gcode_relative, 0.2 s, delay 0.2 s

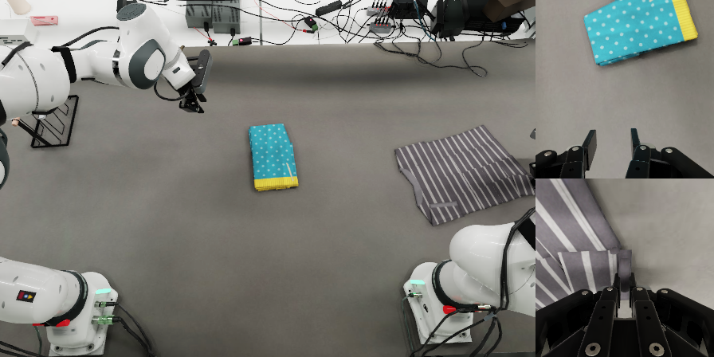R 333 -960 20, -33 0 -94, 0 -100 0, 11. L 549 179 204, 0 -25 -97, -98 17 -4, 40. Camera -66 -7 1043, 39 -2 -92, -3 -100 1

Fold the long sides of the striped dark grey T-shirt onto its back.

T1 G91 G1 X0.0 Y0.2 Z0.5 A0.0 B0.0 C0.0 S32.0
T2 G91 G1 X0.0 Y0.0 Z0.0 A0.0 B0.0 C0.0 S39.2
